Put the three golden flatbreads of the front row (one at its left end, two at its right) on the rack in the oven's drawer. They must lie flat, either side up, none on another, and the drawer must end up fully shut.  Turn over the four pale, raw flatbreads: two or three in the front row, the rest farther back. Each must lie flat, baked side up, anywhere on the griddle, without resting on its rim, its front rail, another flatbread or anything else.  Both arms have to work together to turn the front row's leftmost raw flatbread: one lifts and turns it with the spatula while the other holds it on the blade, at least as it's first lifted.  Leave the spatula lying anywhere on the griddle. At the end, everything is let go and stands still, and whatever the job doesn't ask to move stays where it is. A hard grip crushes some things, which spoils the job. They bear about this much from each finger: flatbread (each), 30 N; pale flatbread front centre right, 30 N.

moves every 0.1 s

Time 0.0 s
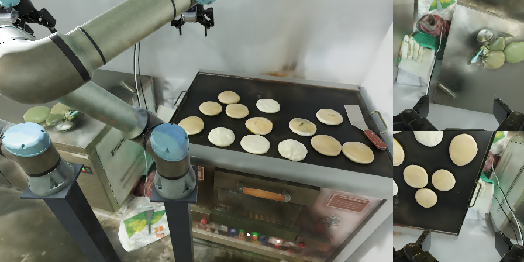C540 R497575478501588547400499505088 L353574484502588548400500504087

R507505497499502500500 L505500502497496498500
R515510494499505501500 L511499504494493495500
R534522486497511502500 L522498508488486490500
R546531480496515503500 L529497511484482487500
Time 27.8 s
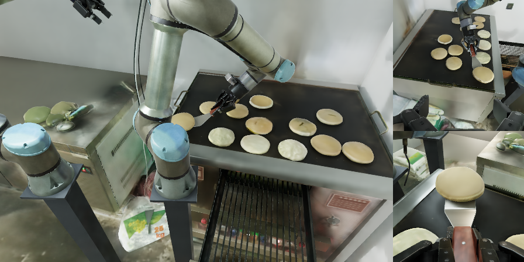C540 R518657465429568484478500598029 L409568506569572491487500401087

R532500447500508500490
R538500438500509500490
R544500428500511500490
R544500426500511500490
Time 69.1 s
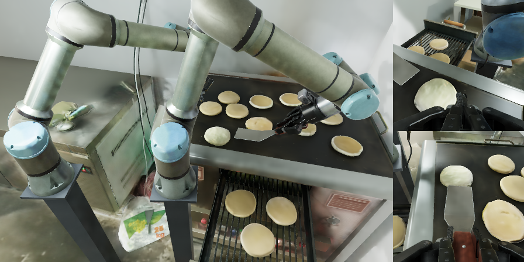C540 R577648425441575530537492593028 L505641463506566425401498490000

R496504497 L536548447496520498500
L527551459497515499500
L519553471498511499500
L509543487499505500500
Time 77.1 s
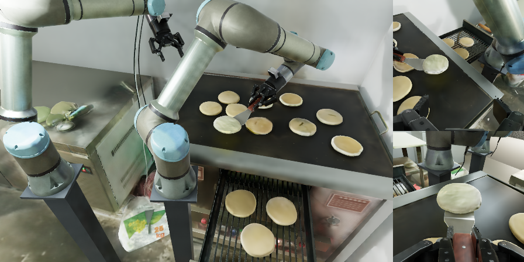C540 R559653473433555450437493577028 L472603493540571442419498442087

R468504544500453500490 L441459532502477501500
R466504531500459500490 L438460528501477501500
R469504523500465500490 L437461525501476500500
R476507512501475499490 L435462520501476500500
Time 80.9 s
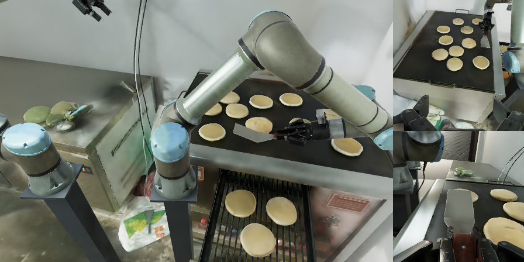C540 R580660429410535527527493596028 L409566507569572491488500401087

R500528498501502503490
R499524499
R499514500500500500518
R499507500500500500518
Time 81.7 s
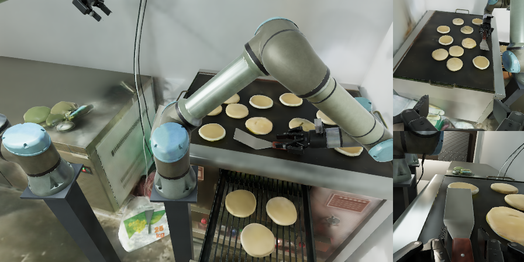C540 R580667429410534529528493596046 L409566507569572491488500401087

hold
hold
R500492500
R500483500
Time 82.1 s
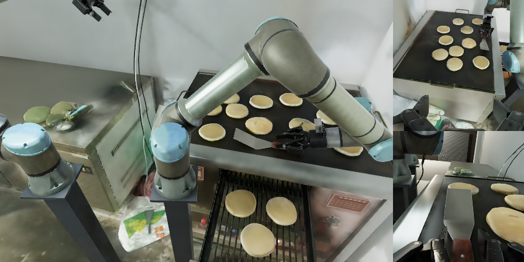C540 R580666429410533529528493596046 L409566507569572491488500401087

R499468496
R499459492500500498500
R495468474500501494500
R491482459499502490500
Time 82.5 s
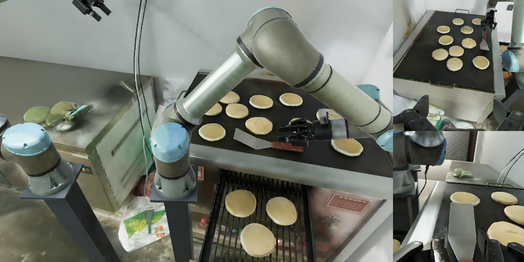C540 R578655423412537529528492596046 L409566507569572491488500401087

R485498440499503486500
R482502432498503484500
R481506426499503482500
R481506426498504482500
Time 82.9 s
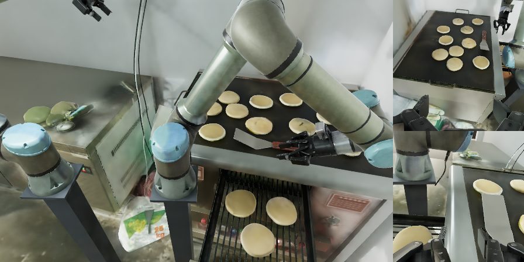C540 R572656399423555532530487595046 L409566507569572491488500401087

R481506425499504482500
R481506425498504483500
R481507425498503483500
R481507426498503483500
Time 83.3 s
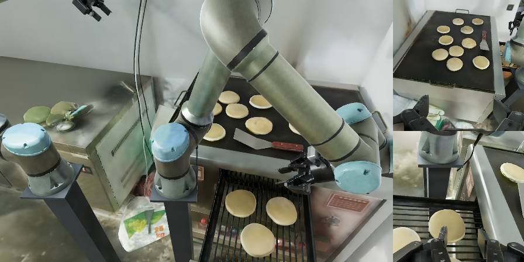C540 R566658371438571534531482593046 L409566507569572491488500401087

R481506426499503483500
R481506426499504483500
R481506425498504482500
R481506425498504482500
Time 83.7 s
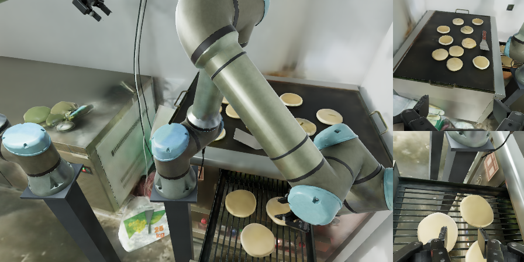C540 R559661343457583535531477592046 L409566507569572491488500401087

R481506425498503483500
R481506426499503483500
R481506426498503483500
R481506426498504482500
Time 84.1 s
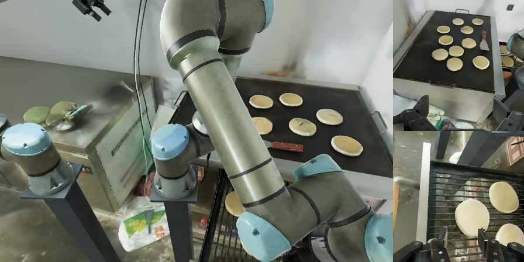C540 R552663316478591535529472592046 L409566507569572491488500401087

R482506426498504483500
R482506425499504482500
R483506429499503484500
R484506434499503485500
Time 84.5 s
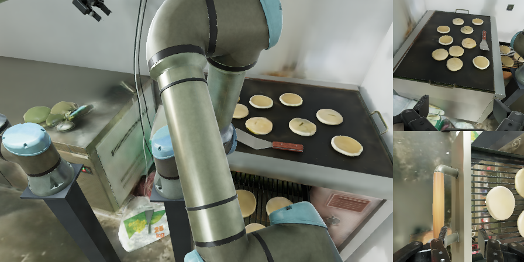C540 R546665289500594534526467591046 L409566507569572491488500401087

R489504452499502489500
R492503467499502492500
R497501486499501497500
R498500493
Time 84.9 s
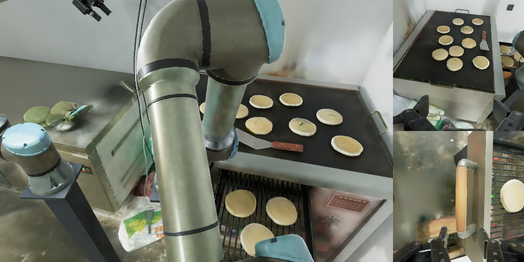C540 R543666278509594533525466591046 L409566507569572491488500401087

hold
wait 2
R501508502
R502516505
R504537513
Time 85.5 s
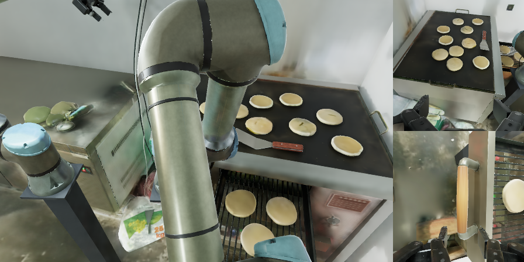C540 R544670279509594532525466591046 L409566507569572491488500401087

R505550518
R506556520
R506551519
R505539515
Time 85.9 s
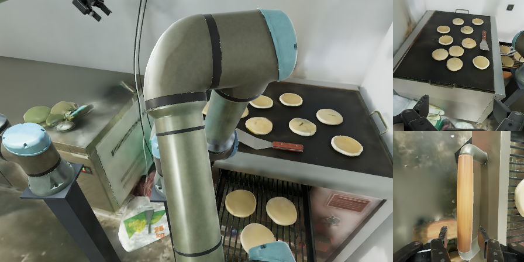C540 R545688285509594532525466591046 L409566507569572491488500401087

R503529512
R501514505501500500490
R501507502501500500490
R502501504500500500490
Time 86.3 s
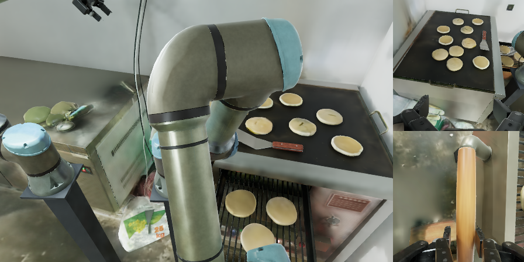C540 R546694287509594533525466591036 L409566507569572491488500401087

R503501509
R506500521
R509500529
R513499545
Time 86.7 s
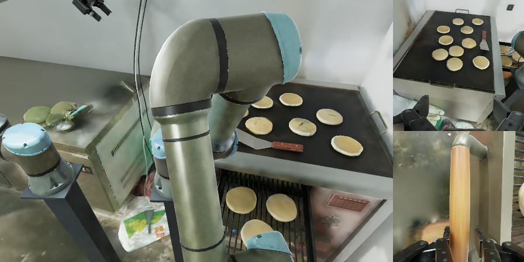C540 R548694295509594532525467591036 L409566507569572491488500401087

R516500553
R519499565
R520500569
R521499574
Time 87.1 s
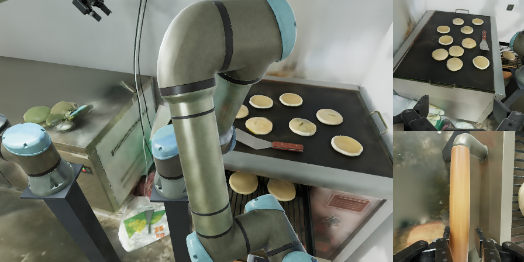C540 R554694318509594532525467591036 L409566507569572491488500401087

R521500573
R521500574
R521500574
R521499574
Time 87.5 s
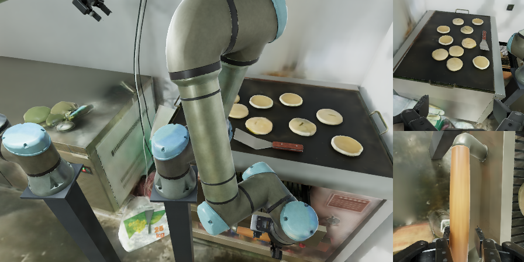C540 R562694345509594532525467591036 L409566507569572491488500401087

R521499573
R520500568
R518500563
R514500550
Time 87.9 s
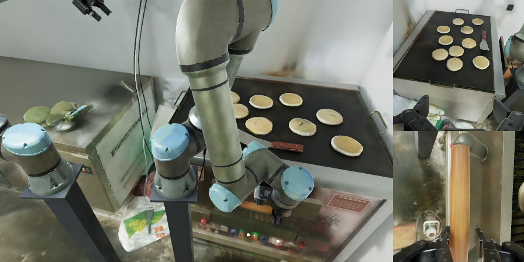C540 R568694369509594532525467591036 L409566507569572491488500401087

R511500543
R507500527
R505500520
R502500508
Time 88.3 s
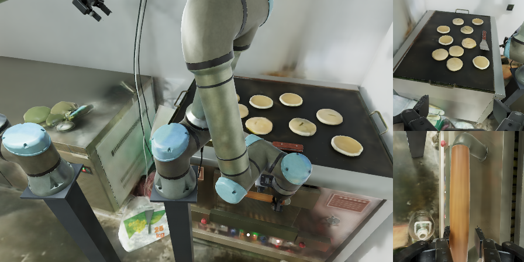C540 R571694378509594532525467591036 L409566507569572491488500401087

R500500505
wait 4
R501500505
R502500509
R502500509
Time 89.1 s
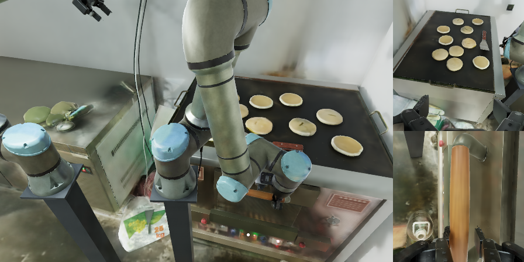C540 R571694380509594532525467591036 L409566507569572491488500401087

R501501504
hold
hold
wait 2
R500500500501500499506
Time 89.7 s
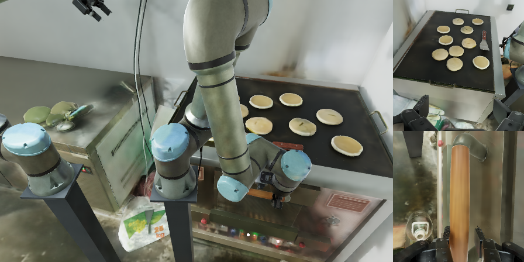C540 R572694381509594533525466591036 L409566507569572491488500401087

R499500499501500500506
R499493497500500500508
R498486495
R498466487499500499505
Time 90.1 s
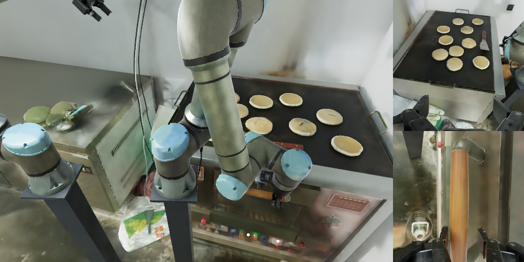C540 R571691380509594533525466590044 L409566507569572491488500401087

R496453482
R496442478500500499505
R495443479
R497457484
